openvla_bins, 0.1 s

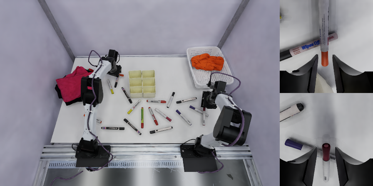R 428 86 1014, 8 11 99, 99 13 -10, 34. L -159 -146 1157, -6 11 99, 28 -95 12, 28. Camera 970, -2 -51 -86

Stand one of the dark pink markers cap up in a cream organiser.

128 128 128 128 128 128 105 128 128 128 128 128 128 81
